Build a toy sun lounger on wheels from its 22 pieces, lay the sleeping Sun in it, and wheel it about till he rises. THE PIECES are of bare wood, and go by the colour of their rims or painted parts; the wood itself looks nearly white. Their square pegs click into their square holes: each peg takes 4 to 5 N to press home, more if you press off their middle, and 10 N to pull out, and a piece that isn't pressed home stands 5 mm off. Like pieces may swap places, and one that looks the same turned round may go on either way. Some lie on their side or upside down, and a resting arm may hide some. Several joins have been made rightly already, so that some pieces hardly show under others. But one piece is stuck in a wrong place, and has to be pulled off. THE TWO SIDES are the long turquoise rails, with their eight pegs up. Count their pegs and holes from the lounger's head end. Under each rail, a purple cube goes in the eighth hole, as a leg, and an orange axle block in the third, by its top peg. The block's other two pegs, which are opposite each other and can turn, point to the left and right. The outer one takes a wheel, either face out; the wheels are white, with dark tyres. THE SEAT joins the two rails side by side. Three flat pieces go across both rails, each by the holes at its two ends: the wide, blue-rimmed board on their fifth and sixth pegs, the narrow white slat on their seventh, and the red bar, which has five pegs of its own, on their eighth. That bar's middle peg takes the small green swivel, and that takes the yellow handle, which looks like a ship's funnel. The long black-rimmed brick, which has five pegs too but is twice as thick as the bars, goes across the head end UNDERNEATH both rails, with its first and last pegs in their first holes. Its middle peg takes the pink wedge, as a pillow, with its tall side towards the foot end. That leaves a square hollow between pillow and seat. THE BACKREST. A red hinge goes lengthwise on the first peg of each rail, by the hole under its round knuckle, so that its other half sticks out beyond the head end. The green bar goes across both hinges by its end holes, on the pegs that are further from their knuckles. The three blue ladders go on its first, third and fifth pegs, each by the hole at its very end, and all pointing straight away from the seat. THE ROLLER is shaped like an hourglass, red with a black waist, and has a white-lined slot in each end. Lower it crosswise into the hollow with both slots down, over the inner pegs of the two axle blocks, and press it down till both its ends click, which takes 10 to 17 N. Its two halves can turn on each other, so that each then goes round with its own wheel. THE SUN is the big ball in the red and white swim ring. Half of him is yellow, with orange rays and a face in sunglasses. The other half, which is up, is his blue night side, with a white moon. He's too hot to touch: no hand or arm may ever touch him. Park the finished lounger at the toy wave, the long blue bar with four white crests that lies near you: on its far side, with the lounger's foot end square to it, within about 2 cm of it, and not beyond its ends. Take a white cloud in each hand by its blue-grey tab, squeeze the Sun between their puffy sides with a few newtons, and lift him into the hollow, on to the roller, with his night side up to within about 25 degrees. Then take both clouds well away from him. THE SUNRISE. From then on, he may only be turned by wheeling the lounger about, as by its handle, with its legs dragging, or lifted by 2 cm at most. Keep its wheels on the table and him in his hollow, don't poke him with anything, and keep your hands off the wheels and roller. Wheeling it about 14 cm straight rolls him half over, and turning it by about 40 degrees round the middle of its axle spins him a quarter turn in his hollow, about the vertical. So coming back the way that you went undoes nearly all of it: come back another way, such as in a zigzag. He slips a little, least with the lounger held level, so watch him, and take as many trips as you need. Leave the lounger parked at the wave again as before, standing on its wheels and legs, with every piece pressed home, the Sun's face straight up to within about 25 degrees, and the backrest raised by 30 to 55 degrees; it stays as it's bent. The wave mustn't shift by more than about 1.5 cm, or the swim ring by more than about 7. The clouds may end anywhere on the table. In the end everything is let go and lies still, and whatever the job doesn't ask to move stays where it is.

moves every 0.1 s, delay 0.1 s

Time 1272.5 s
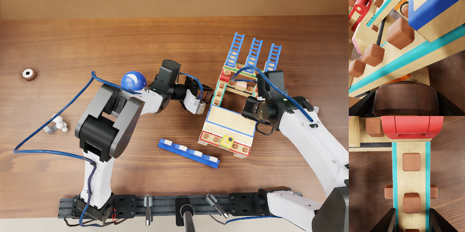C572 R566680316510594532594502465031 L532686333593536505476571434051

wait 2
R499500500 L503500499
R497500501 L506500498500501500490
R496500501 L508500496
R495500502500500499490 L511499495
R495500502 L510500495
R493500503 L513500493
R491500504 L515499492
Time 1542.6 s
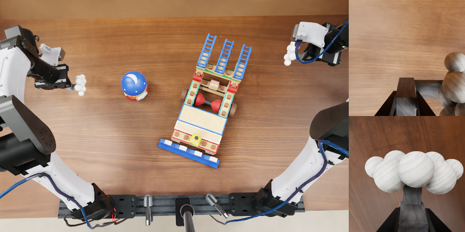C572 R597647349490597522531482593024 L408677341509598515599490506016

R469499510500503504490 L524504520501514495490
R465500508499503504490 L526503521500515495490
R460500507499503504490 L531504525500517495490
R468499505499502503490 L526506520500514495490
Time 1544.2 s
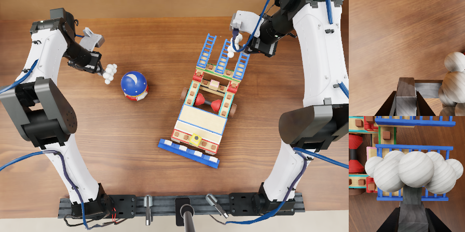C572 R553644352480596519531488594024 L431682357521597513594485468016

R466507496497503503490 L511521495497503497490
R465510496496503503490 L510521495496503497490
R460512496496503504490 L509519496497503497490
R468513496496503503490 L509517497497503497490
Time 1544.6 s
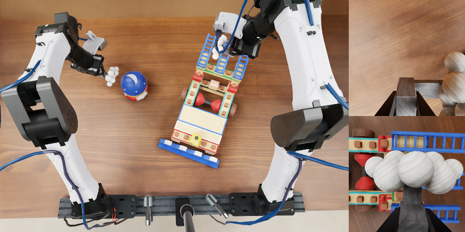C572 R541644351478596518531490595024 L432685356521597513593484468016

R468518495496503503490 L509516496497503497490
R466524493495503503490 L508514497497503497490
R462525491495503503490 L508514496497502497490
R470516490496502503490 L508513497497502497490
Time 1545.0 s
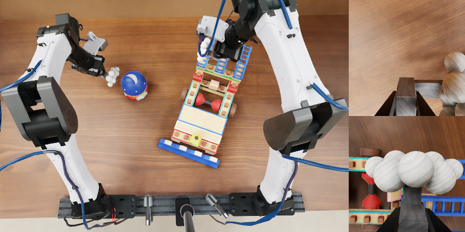C572 R530648350475595517531491595024 L432686356521597513593484467016

R471516488497503503490 L508513497497502497490
R469518488498503503490 L507511497497502497490
R466521485497503503490 L505508498498502498490
R474513485497502503490 L502504499
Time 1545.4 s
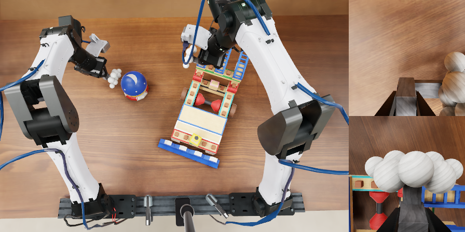C572 R520655348473595515531494595024 L434689356523597511593482467016

R475513484498502503490
R473515485499502504490
R470520482499503504490
R476515483498502503490
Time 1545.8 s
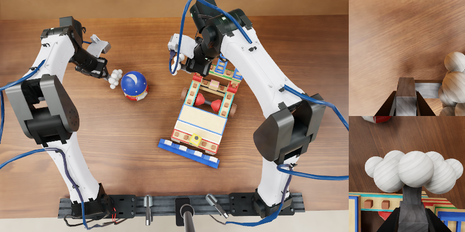C572 R511661346471594515531494595024 L434689356524597510592481466016

R478518481497502502490
R477520483498502503490
R475526481497503503490
R474531478496502503490
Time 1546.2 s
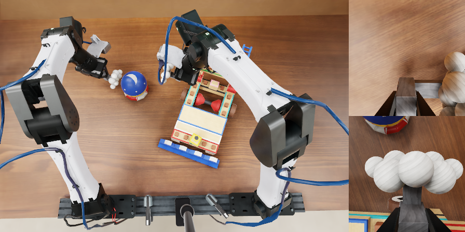C572 R502667342468594514530496595024 L434689356524597510592481466016

R475533479497502503490
R482530482497502502490
R487530485496502501490
R490529489496502501490
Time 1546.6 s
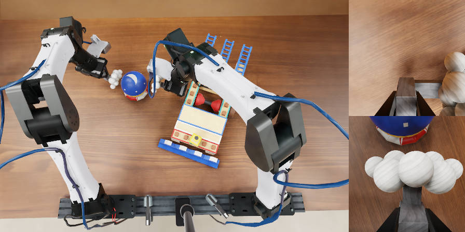C572 R494676337466593514530497595024 L434689356524597510592481466016

R492531491496502500490
R495528490495502499490
R497531490495502498490
R498531492495501498490
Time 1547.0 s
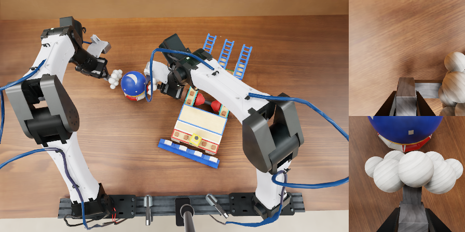C572 R491679337464592516531496595024 L434689356524597510592481466016

R498532492495501498490
R499531492495501498490
R499528491495501498490
R499527491495501498490
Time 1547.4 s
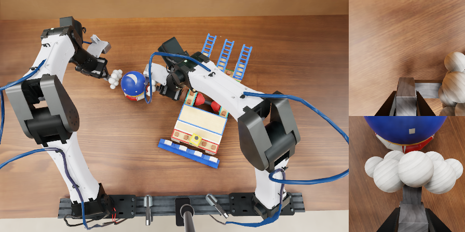C572 R490683337464592515531496595024 L434689356524597510592481466016

R499528492495501498490
R499529491495501498490
R500527491495501498490
R501524490495501498490
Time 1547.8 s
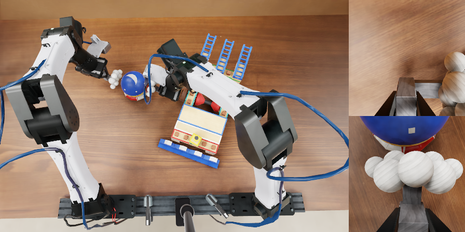C572 R490685338463592515531496595024 L434689356524597510592481466016

R501521490496501498490
R501520491496501498490
R501520490495501498490
R501519491496501498490
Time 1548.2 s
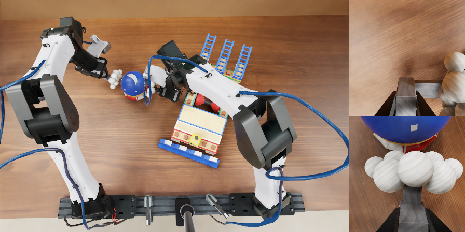C572 R490686337464592515531497595024 L434689356524597510592481466016

R501517492496501498490
R501511495497500499490
R500504499
hold
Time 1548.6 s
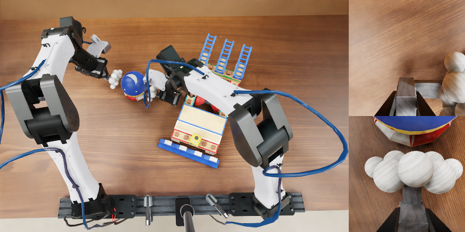C572 R490691335465593512532500595024 L434689356524597510592481466016

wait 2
R497500502 L504499499500501500490
R494500504501500501490 L509500498500503501490
R492500505 L511500497
R490497506 L511500496
R486494508502499502490 L510501494
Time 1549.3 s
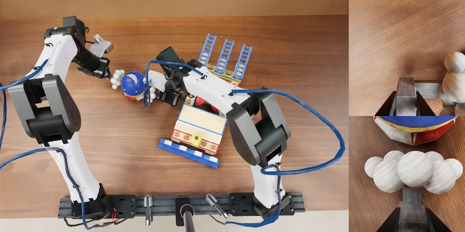C572 R490693335466593511532501595024 L437689356524597510591481464016

R482491511503499503490 L511501492499501499490
R484490511503499504490 L510499493
R487490509503499504490 L509497495
R488490508503499504490 L510496496501500498490
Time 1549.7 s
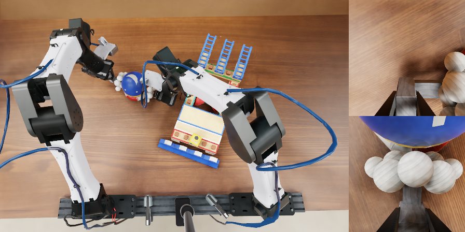C572 R487694336465593510531501595024 L440691354524597507590480462016

R486489509504498504490 L512495495501500497490
R484486508504498505490 L516494494500501495490
R481483508505497506490 L520493493499502494490
R480479507505497506490 L520491494500502494490
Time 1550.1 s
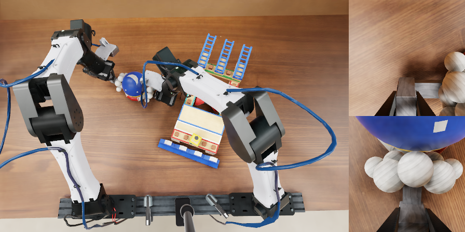C572 R487694336464593510531501595024 L440692354524597507590481462016

R480476505505497506490 L519490495501502494490
R478460508507497508490 L520476498503502494490
R476445510509497510490 L520462501505502494490
R476436510509497510490 L520453502505502494490
R477429511509498511490 L520444505507501494490
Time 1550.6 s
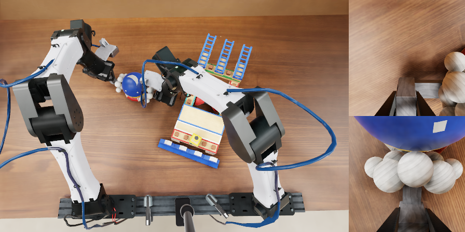C572 R487693335465593509531503595024 L440691353524597505590480462016

R477433512510498511490 L520452506508501494490
R479428510510498511490 L521449503507502493490
R481423508510497510490 L522445500505502493490
R481430508510497510490 L522452501505502493490
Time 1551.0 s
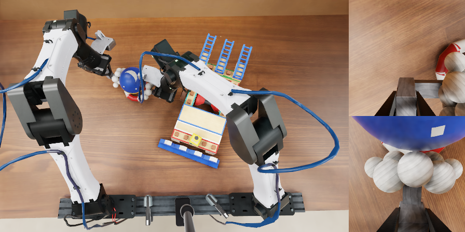C572 R486685335466594508531503595024 L439681354523597507591481462016

R482426509511497511490 L523452503506502493490
R485426507509498510490 L525452499503502492490
R499434502508497509490 L537455493502501492490
R511445498508496509490 L548462489502500492490
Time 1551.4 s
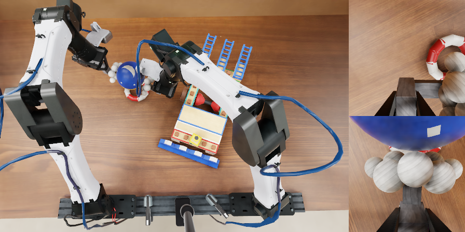C572 R487675335465593508531503595024 L439671354523597507591482462016

R523457494507495508490 L560473485501499492490
R527467492507494508490 L565475483502499492490
R526473491507493508490 L564478482502499492490
R524474491507492508490 L563481481502500492490
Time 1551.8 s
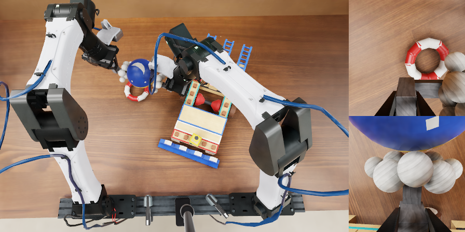C572 R498670334465593511533502594024 L451667352522597507591482463016

R524473490507492508490 L562482480501500491490
R523471491507492509490 L562483479501500491490
R523472491508492509490 L562483479500500491490
R523473491508492509490 L561483478500500492490
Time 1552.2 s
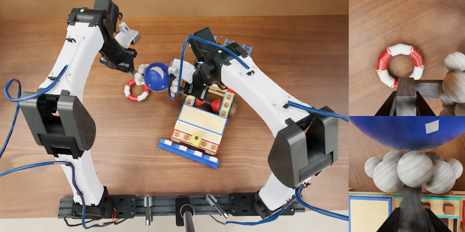C572 R512670330466594510533502594024 L464667348522597507591482463016

R523475489507492509490 L561483479500500492490
R523476489507491509490 L561483478501500491490
R523477489507491509490 L561483477501500491490
R523478488506491509490 L561483476500500491490
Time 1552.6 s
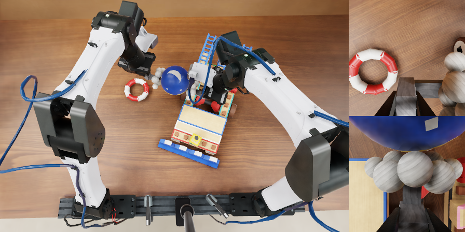C572 R526669327466593511533501594024 L478667345522597508591483463016

R523479488506491508490 L562483479500500491490
R522480489506491508490 L563484482500500490490
R521481489507491508490 L563486484500500490490
R521481489507490509490 L565488485500500491490
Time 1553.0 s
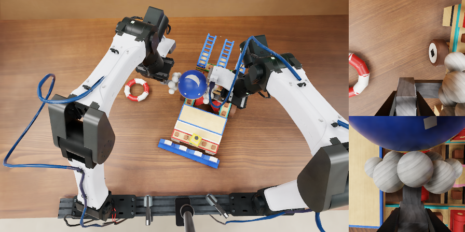C572 R539669324466593511534501594024 L492667341521597507591483463016

R520484489507490509490 L564493485499501491490
R519487490507491509490 L562500483498501492490
R504501493505493509490 L545512481497502492490
R490514496503495509490 L530520481498503493490
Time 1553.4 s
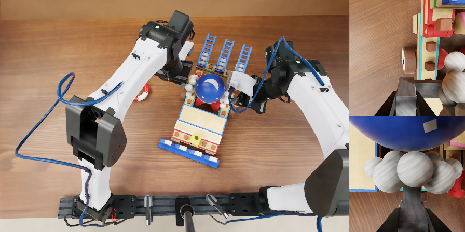C572 R552670320466593510533502594024 L505667338522597509591483462016

R481510500503495509490 L519518480496504493490
R479510499502495509490 L516516478495504493490
R480513500501495509490 L518513485497504492490
R480514499501495508490 L519514485496504492490
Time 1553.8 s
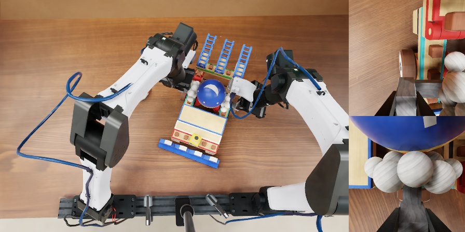C572 R553677319465593512533501594024 L506676337521597509591484463016

R480511498500495508490 L519514485496504492490
R480503498501495508490 L519509485496504492490
R480502495500495508490 L518508482494504493490
R482503492498495508490 L514508480493503495490
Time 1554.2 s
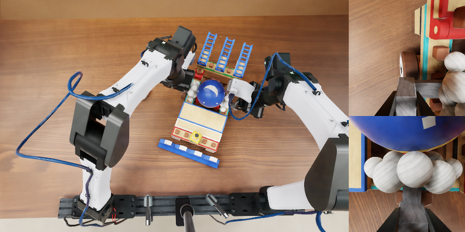C572 R554680321465593514533498594024 L506678339523597512591483463016

R485504492497496507490 L511508482494503496490
R496502489497497505490 L498505489495502497490
R507501487498497503490 L485502495496501498490
R518499486499498501490 L473499502498499500490
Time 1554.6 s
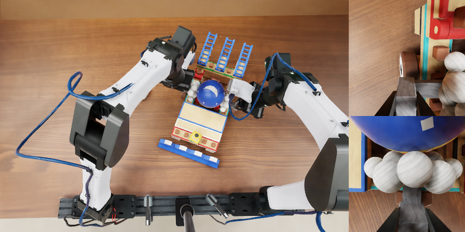C572 R554680321464592514533499594024 L506679339523597511591482463016

R517499488 L474498502
R522493488500498498490 L472492505
R525486488501498497490 L473486505
R523474492503498497490 L478474505
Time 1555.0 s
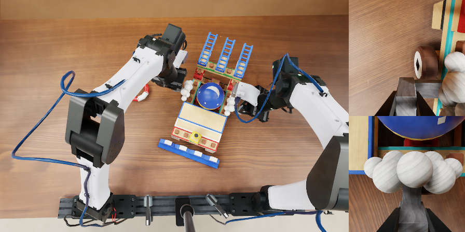C572 R558681317462592510534504594024 L499680340522597507592482465016

R517463498506497497490 L484462507504501498490
R511453505508496497490 L493450509506501497490
R509448510509497497490 L497444508507501497490
R507460511509497497490 L499455508507501496490
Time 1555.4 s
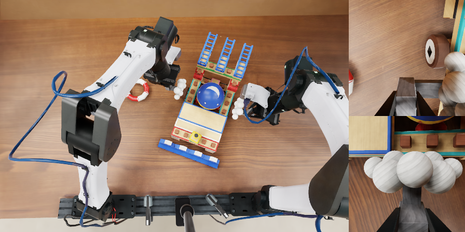C572 R562674313462592506533507594024 L494673339520598504592483465016

R506474509508498497490 L499469508507500496490
R506484506506498497490 L498479504505500497490
R506486504506498498490 L497481503505500497490
R506485505506498498490 L497480503505500497490
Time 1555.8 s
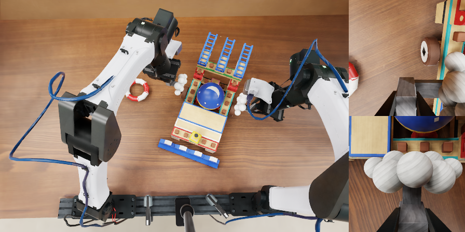C572 R562669314462592508533505594024 L495669340520598505592483464016

R506486505506499498490 L497481503505500497490
R504487505505499498490 L498482503504500497490
R503491503503499498490 L499486502503500498490
R502496501 L501493501
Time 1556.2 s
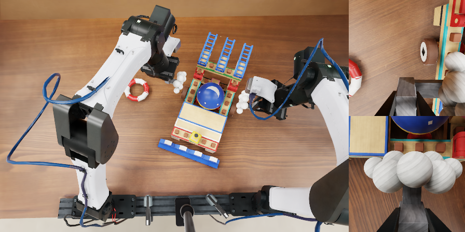C572 R563666315463592512532500595024 L494665341522597508591482463016

hold
hold
hold
hold
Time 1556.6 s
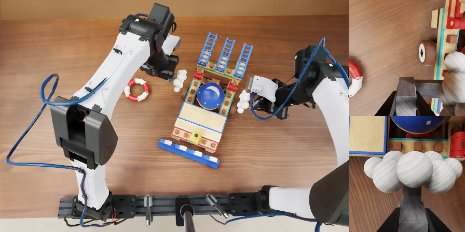C572 R564666315464593512531500595024 L494664341523597509591482463016

R504495499 L496496501
R508491497 L492491503
R516486498 L484487507501499500490
R521483499 L479485510
R528492507502499498490 L470492511501496501490
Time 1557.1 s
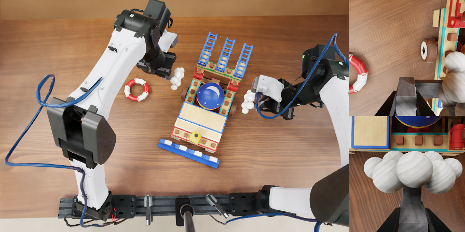C572 R567662314464593511533501595024 L491660342523597509591482464016

R533503514502499496490 L464499513501494501490
R536515516499499496490 L460507510500492502490
R538523515497499496490 L458510508500491502490
R534522514497498496490 L463512504500492503490
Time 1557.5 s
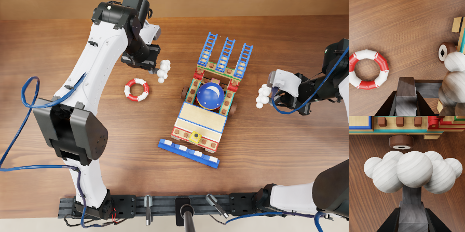C572 R578661318468594515534497594024 L479658347522597513594482471016

R535522513498498496490 L462515500499492504490
R537523513498498496490 L460517499498491504490
R540525512498499496490 L456518498498490504490
R527521508498498497490 L467515498498493504490
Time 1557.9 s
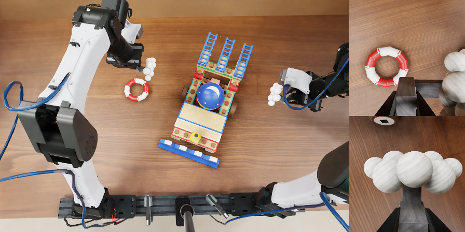C572 R591666321472595513535497594024 L467660348521597516596483480016

R526521505497498497490 L467515495498493505490
R530522505497498497490 L465516494498493505490
R538527506497499497490 L459517493498491505490
R529524503497499498490 L466515494498492504490
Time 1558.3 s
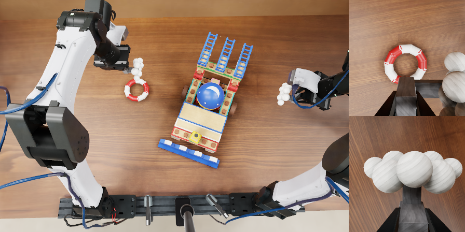C572 R601670323475596513535497594024 L457663348518597517598484489016

R527525501497498498490 L466516492498492504490
R530525501497498498490 L465517489498492504490
R538529501496499497490 L459518487497491505490
R528526499496499498490 L467515489497493504490
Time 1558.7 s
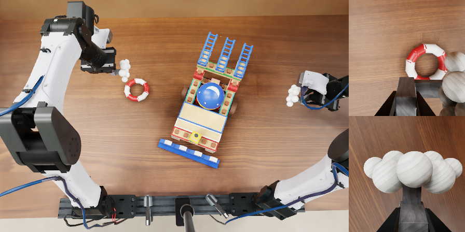C572 R611675324478597512535497594024 L446665347515597519599485498016

R526527497496498498490 L467516488497492504490
R527527497497498498490 L465518485497492504490
R534531496496499498490 L459519482497490505490
R528534494496499499490 L456520479497489505490
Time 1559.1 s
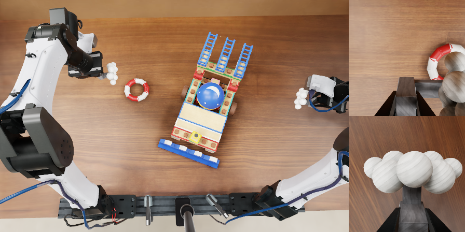C572 R621680323481598510535497594024 L435668345511597520599487507016

R521533494496498500490 L457520477496489505490
R514531495496498500490 L458520475496489504490
R509528497497498500490 L460520473496489504490
R505526498 L461521471496489504490
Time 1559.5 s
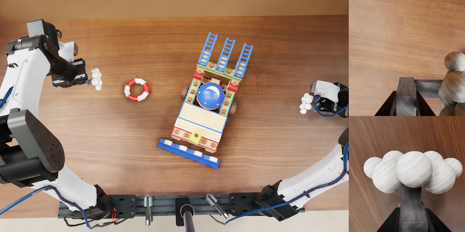C572 R628687322482598509535498594024 L421671340506598521597489520016

R501524497497499502490 L462520470496489504490
R498522496496500503490 L475517477496493504490
R497523495496500503490 L477517475495492504490
R497521496497500502490 L474518472495491504490
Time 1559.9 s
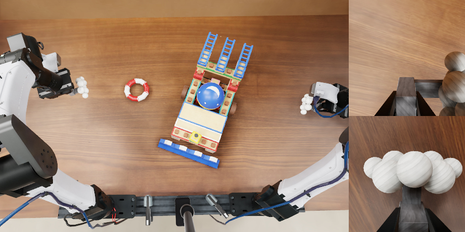C572 R629690322483598509534497594024 L410675333501598521595492531016

R497521495497500502490 L469520466495489503490
R495522493496500503490 L466521462495488503490
R493523492495500504490 L469522461495488503490
R493524491495500504490 L472522460495489503490
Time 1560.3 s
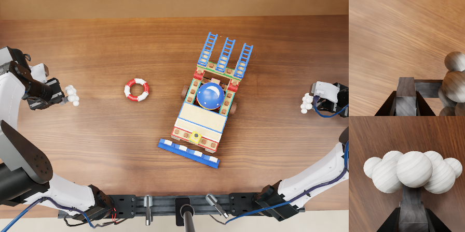C572 R631690323485598511534495594024 L400678325498598520590493542016

R493524491495500504490 L474522459494489503490
R493523491495500504490 L477522458494489503490
R492523491495500504490 L481521461494490503490
R492523491495500504490 L488517470495493502490
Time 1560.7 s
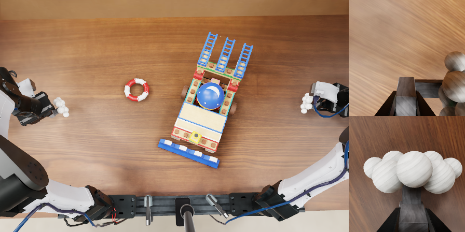C572 R631691323485598511534495594024 L391682314493598518584496554016

R493518492495500504490 L492519476495495502490
R496509496497500502490 L494521479495496502490
R499502499 L495523477495496501490
L496521478495496500490
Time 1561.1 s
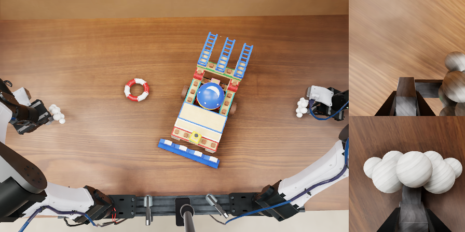C572 R629696321481598506534500594024 L387685309490598518581497559016

L499520482495497500490
L501519487495498500490
L502520488495499500490
L502519488495499500490
